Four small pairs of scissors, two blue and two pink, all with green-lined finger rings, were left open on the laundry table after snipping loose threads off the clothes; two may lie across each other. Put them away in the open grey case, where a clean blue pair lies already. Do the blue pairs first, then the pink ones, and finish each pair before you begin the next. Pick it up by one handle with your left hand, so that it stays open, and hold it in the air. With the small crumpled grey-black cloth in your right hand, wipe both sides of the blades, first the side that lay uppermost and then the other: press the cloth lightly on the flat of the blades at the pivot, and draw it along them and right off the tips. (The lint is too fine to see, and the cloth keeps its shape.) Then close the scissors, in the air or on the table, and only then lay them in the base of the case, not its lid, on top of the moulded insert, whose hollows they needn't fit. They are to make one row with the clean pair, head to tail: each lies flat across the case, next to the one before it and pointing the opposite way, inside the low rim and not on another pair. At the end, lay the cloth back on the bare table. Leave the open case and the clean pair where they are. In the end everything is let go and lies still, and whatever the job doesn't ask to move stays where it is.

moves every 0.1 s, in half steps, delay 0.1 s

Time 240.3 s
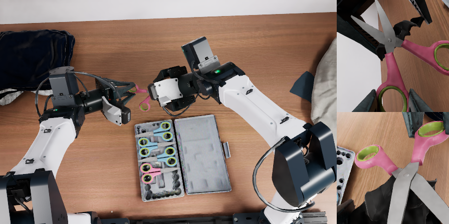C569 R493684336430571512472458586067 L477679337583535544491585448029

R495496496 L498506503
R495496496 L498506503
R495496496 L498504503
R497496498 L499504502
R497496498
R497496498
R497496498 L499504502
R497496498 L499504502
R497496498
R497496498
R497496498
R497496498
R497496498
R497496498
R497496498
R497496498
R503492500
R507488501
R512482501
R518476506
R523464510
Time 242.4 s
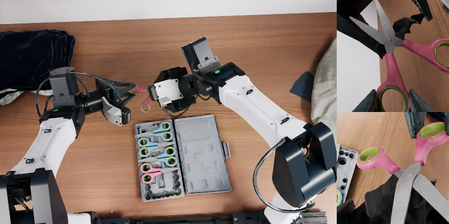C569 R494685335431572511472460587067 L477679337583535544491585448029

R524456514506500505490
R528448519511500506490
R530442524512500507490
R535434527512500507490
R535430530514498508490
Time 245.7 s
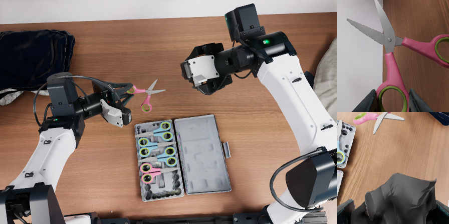C569 R517665343439577520474457587067 L476678335578534553503582443029

R557544550500534462490 L490550464453454478490
R558542549500534462490 L487548464453452478490
R560540547500536462490 L484550465455450480490
R561538548501536460490 L483548466458450479490
R562540547499536459490 L483550466458448479490
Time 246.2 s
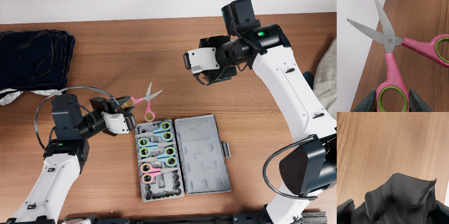C569 R525671352460587530481460590067 L475682328568537563526568431029

R546530532499526469490 L480550467461448479490
R530520514498516480490 L478550467462446480490
R516508502499510489490 L473552466462446480490
R508504499499506494490 L472554465461444482490
R505504497498504496490 L470556464461444482490
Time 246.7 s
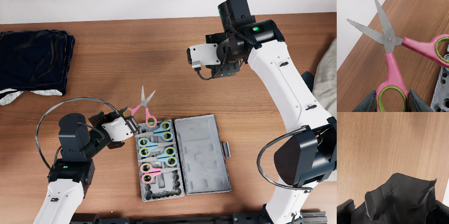C569 R531675357477591534485462591067 L473685320553543573555548431029

R502506497 L469554465464442481490
R501506496 L465554467467440484490
R500504497 L462556465467440484490
R501504498 L459556465470438484490
R500504497 L459554465471436485490
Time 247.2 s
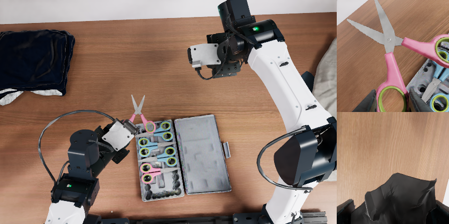C569 R532675357479591534487463592067 L471690313537552577578528444029

L456552465473436486490
L453552466474434485490
L450550466476434486490
L450550463477434487490
L449546465481432488490
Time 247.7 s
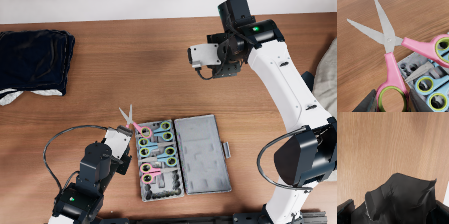C569 R532675357479591534487463592067 L467695305519562576594512467029

L450540466484432488490
L449538468487430487490
L448532469490430487490
L451526474493430487490
L455522480496430486490
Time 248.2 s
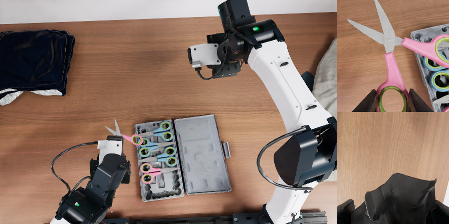C569 R532675357479592534487463592067 L462702296499572570600501500029

L467524494497432488490
L474524507500432487490
L479526514501434488490
L484526518506434487490
L487526520507436485490
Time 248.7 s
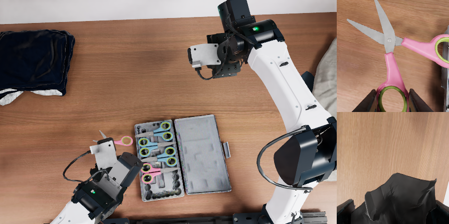C569 R532675357479592534487463592067 L459709295481579559593495537029

L487528520508438486490
L487530520508438486490
L485530522507438488490
L480532510501454498490
L474530500497470508490
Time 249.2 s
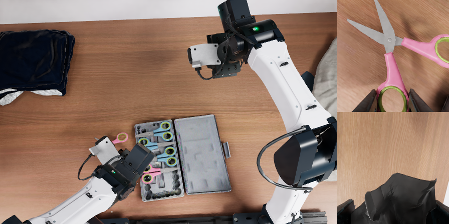C569 R532675357479592534487463592067 L459717297471583548575488566029

L472528493494484513490
L475520496497490513490
L477516497497492513490
L477516497497494513490
L477516497496494515490
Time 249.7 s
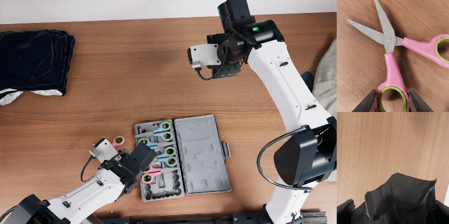C569 R532676357479592534487463592067 L457721295466584541572495570029

L478516495496496515490
L478512498499496514490
L478510498500496513490
L480510497500496513490
L480510500500496513490
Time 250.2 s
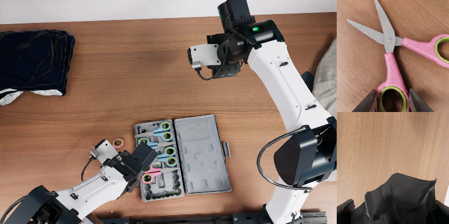C569 R532676357479592534487463592067 L457723294463585538571499570029

L480508500500496513490
L481508498500498510514
L482508496500498510514
L482508496500498510512
L482508496500498510500
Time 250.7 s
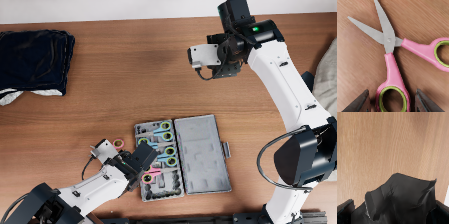C569 R532676357479592534487463592067 L456723294462584538571501570041

L482504496501498508500
L485502496501498508500
L487502494501498506500
L489504494
L492504494
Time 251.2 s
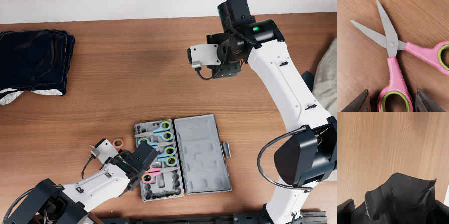C569 R532676357479592534487463592067 L455723294459582539571502571041

L495504493
L497504495
L497504495
L499504494
L499504494
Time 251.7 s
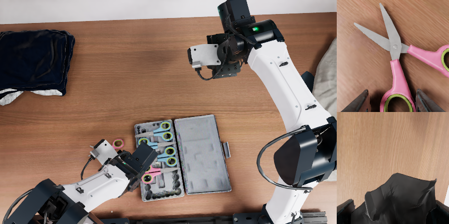C569 R532676357479592534487463592067 L454723294458582539570502571041

L499504494
L506490502505500494500
L513478513511500489500
L521456525522500482500
L531438535531500474500
L515450532509502472505
L495472522484502475505
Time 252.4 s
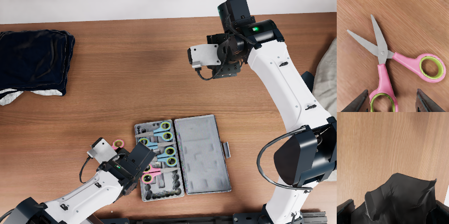C569 R532676357479592534487463592067 L456717298466581548568485572044

L491486518467508477507
L505482527464516472505
L508480532464520469507
L506484531464522469506
L506484531464522469508
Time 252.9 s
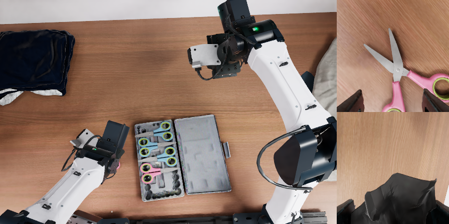C569 R532676357479592534487463592067 L448717299475594523563498577055

L505482532465522467505
L514482531472564481500
L519482530482608491500
L521482525486642499500
L517482524486656504500
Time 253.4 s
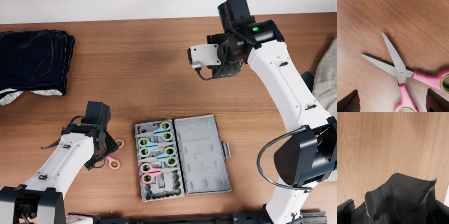C569 R532676357479592534487463592067 L447717300487599507587508548060

L514482524487664507500
L514482524487666507500
L513482523487668507500
L513482523487668507500
L511482524488670509500
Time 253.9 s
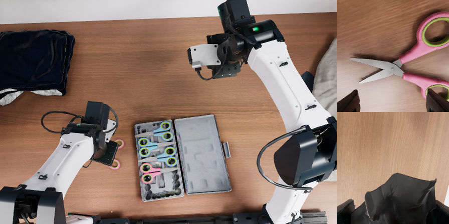C569 R532676357479592534487463592067 L447717300488599507587514453060

L511482524488668509500
L511482524487668510500
L511482521485668509500
L511486524495624491500
L513492528500580472500
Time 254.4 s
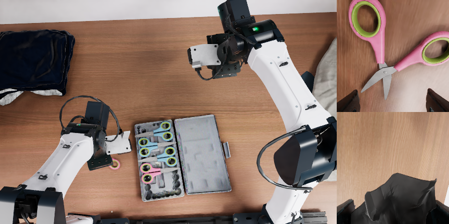C569 R532676357479592534487463592067 L447717300489599506511507401060

L518496529503546457500
L526498531504532450500
L531494538508524445500
L531494542509520443500
L529490544511518440500
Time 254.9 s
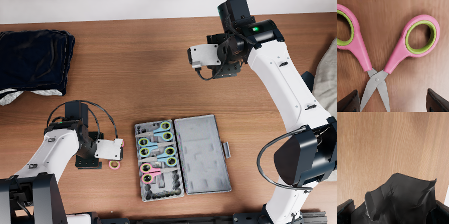C569 R532676357479592534487463592067 L445720299511599500499500400060

L529490544513516442500
L529484541515514456500
L527478537515512471500
L523474536515510481500
L515476532513506487500
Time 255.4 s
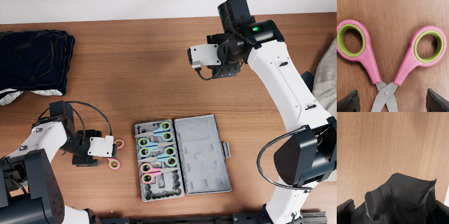C569 R532676357479592534487463592067 L447722301534594500495502400060

L513480528511506489500
L512480527510504490500
L510484520509504492500
L506490512505502494500
L503496505
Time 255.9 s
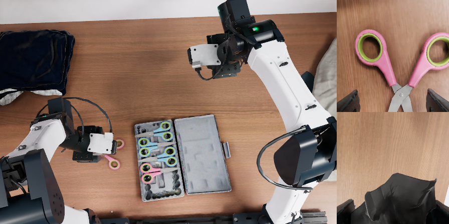C569 R532676357479592534487463592067 L449720305539592503492507401060

hold
hold
hold
hold
L509504495499506502511
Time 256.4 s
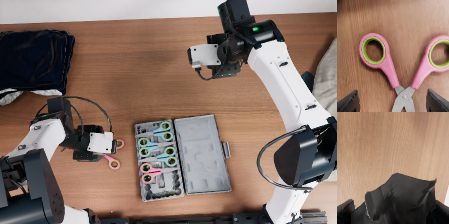C569 R532676357479592534487463592067 L449719305540592504492508401060

L517506491496514502511
L517506491496512502505
L514512488494510501500
L509514489493506502500
L507514488492506501500
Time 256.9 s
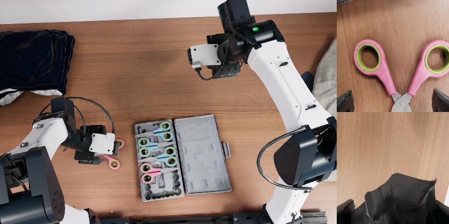C569 R532676357479592534487463592067 L451720304540592501489505401070

L507514488492504501500
L504514488492504501500
L504516488492504501500
L504516488492504501500
L505512491496504502500
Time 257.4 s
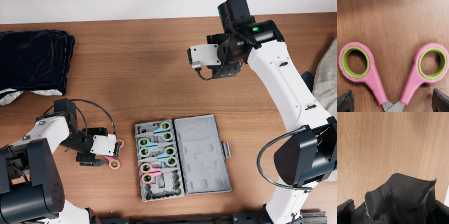C569 R532676357479592534487463592067 L452723302542591495489500401070

L504506495
L504506495
L504506495
L504506495
L504506495
L504504495
L502504494
L499504494
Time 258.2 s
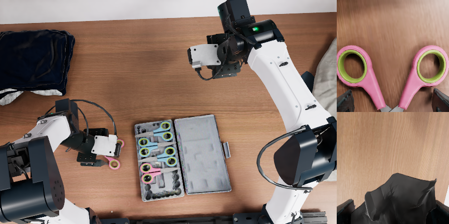C569 R532676357479592534487463592067 L452724302542591494487499401070

L498504493
L498504493
L498504493498500503482
L499504494498500503482
L498502493496500502484
L496502492497500500492
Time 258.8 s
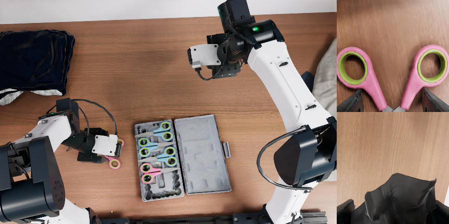C569 R532676357479592534487463592067 L452724302541591494486500401049

L498502493497500500488
L498502493497498500492
L498502493497498500488
L498500493497498500492
L498500493499498502488
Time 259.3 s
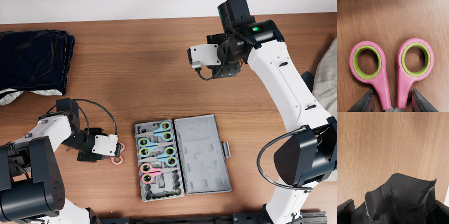C569 R532676357479592534487463592067 L452724302541591494486500401031

L499500494499500502492
L499500494499498502473
L499500494498498499473
L499500494498498499474
L499500494
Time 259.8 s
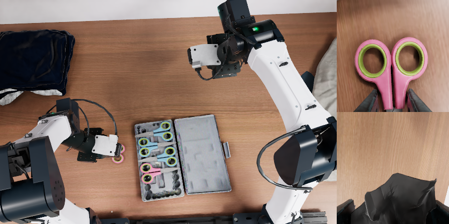C569 R532676357479592534487463592067 L452724302541591494486500401027

L499500494
L498474509512500501490
L494448523525500504490
L505426529532496505490
L517410536537494501490
L552414505524490496490
L579420481512488491490
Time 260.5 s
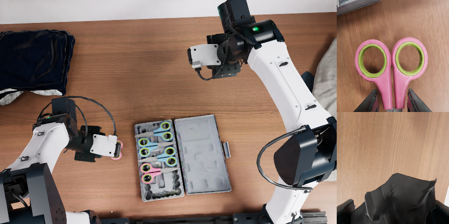C569 R532676357479592534487463592067 L454713303536593507486513402027

L588438470504484488490
L584452472503480487490
L582462468498478486490
L555470482500482487490
L556474483500482487490
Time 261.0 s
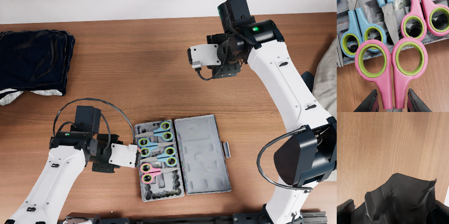C569 R532676357479592534487463592067 L469706294538592509492513401027

L566480478499482489490
L580478469500482487490
L583480476501478486490
L583484476498476486490
L575488480496476486490
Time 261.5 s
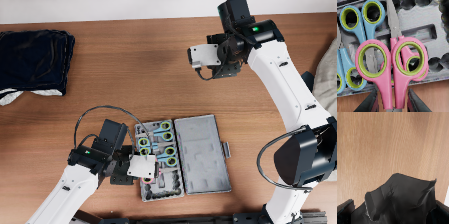C569 R532676357479592534487463592067 L483706285540591508496511401027

L566494481496476486490
L558496485496476486490
L551494487497478488490
L543490493497482488490
L532494498500484487490
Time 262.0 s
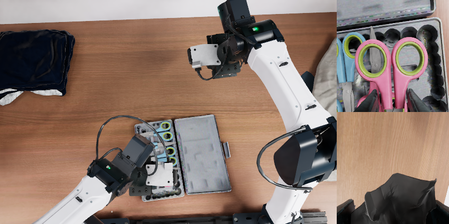C569 R532676357479592534487463592067 L493709280542590509505507400027

L526498500500486487490
L521500499499490489490
L523496500499492489490
L523496500501494488490
L521498499500494490490
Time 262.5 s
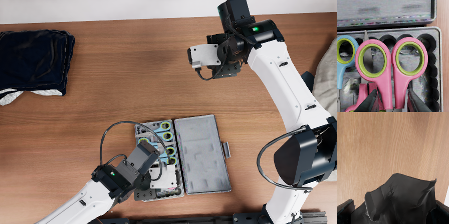C569 R532676357479592534487463592067 L494712278543590510511506401027

L521500499500496490490
L520492503500496490490
L519488505500498490490
L519484508502500491490
L519484508503500490490
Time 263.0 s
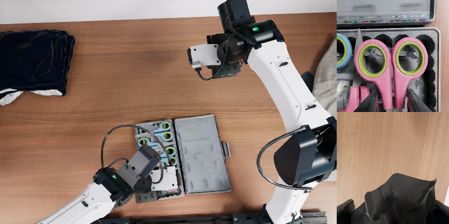C569 R532676357479592534487463592067 L495714277543590510514504401027

L519484508503500490490
L519484508503500490490
L515486504502502491490
L513486503502502494490
L512488501502502494490
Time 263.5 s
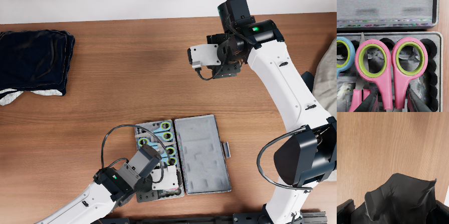C569 R532676357479592534487463592067 L496714278544589511515505401027

L510488503502502494490
L509488505
L506492502
L505492504
L503494505
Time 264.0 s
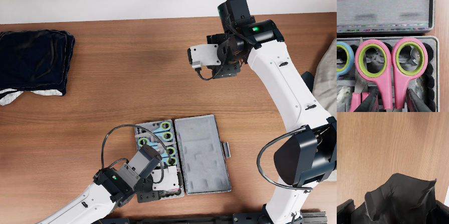C569 R532676357479592534487463592067 L497713278546588511514505401027

L503494505
L502496504
L503496505
L502496504
L502496504
L500500500
hold
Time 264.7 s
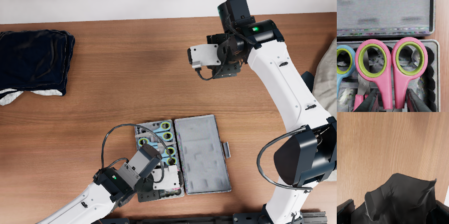C569 R532676357479592534487463592067 L497712278547588512514505401027

hold
L502510497496504505490
L507518495497508508490
L508520493495510509490
L502520491494508508490
L498518493495506506490
L495520491494504508490
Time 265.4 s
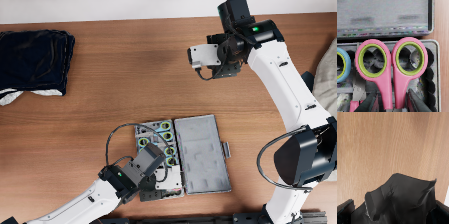C569 R532676357479592534487463592067 L498715278544589508511503401027

L495520491494504508490
L495520491494502508490
L495520491494502508490
L495514493495502506490
L497510495
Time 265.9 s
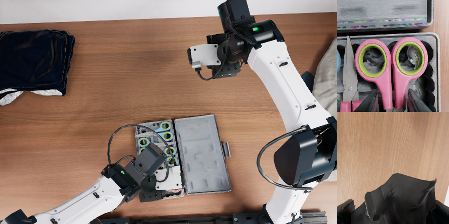C569 R532676357479592534487463592067 L497717277541591505511500401027

L498508496
L498508496
L498508496
L498508496
L498506496
hold
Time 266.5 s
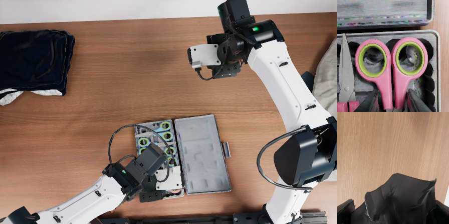C569 R532676357479592534487463592067 L497718276540591504511499401027

hold
hold
L500500500
L499498502500498500490
L499498502500498500514
L499498502500498500509
L499498502500498500506
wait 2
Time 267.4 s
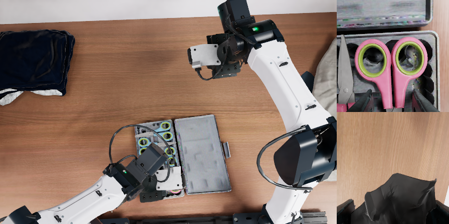C569 R532676357479592534487463592067 L497718276540591504510499401035

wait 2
L508474509510498490500
L515450517519500482500
L521422522527500473500
L521410522532500469500
L516406518532500469500
